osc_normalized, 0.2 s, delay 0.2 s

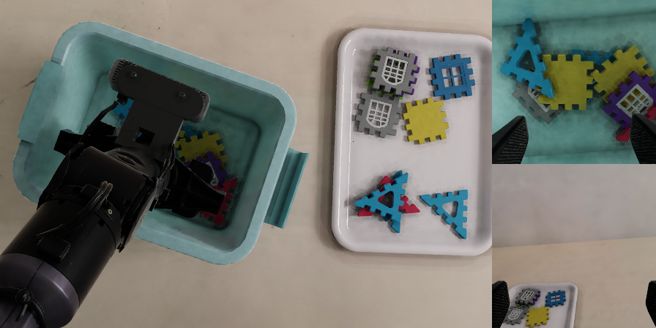R 188 -281 225, 99 11 -12, 9 -99 -12, 100. L 298 157 59, 17 -8 -98, -34 -94 2, 75. Camera 264 103 729, 5 -6 -100, 3 -100 7

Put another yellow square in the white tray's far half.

[0.000, 0.000, 0.000, 0.000, 0.000, 0.000, -1.00, 0.000, 0.000, 0.000, 0.000, 0.000, 0.000, -0.52]
